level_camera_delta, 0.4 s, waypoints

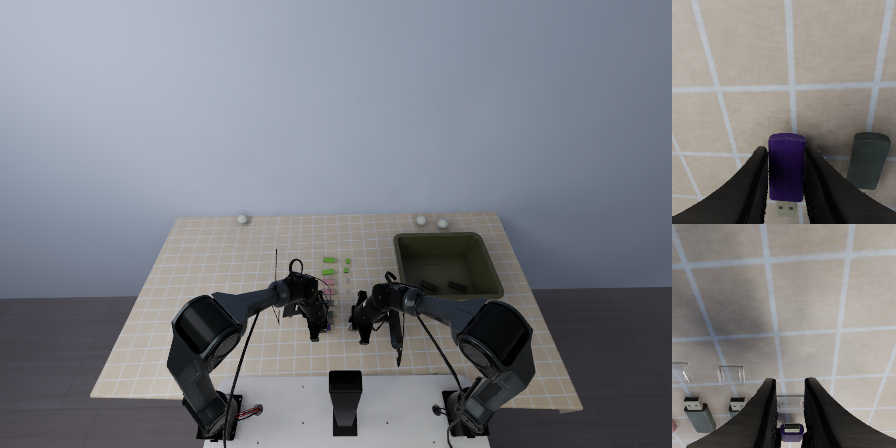R 44 827 279, -36 93 0, -2 -1 -100, 17. L -48 840 280, 19 97 -13, 5 12 99, 18. Camera 866, -1 78 62, 100 1 0

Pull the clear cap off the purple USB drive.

R495517503501501499483 L504503504502501501482
